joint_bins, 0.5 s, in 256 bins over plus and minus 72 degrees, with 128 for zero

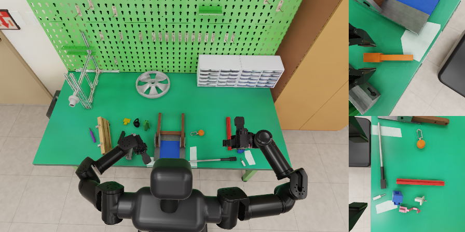R joints -43 -75 39 -107 -150 63 -74, 405 -356 252, 29 0 -96, 1 -100 0, 108. L joints -34 47 -59 -94 -48 -15 -76, 440 233 29, 14 6 -99, -52 85 -2, 44. Camera -151 -29 1428, 54 2 -84, 4 -100 0

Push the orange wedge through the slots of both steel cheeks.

128 128 128 128 128 128 128 255 128 127 127 130 127 128 129 18
